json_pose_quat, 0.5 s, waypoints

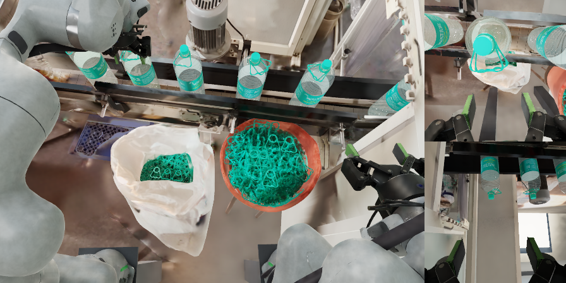R 239 -361 531, 83 -3 -56, 2 100 -2, 88. L 586 184 354, 10 3 -99, -3 -100 -4, 68. Camera 50 -33 1084, 35 -2 -94, -2 -100 1
{"right": {"position": [0.239, -0.361, 0.531], "rotation": [0.469, 0.004, 0.883, -0.014], "gripper": 0.088}, "left": {"position": [0.586, 0.184, 0.354], "rotation": [0.017, -0.999, 0.014, -0.049], "gripper": 0.068}}

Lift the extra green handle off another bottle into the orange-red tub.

{"left": {"position": [0.625, 0.202, 0.353], "rotation": [-0.007, -0.999, 0.020, -0.038]}}
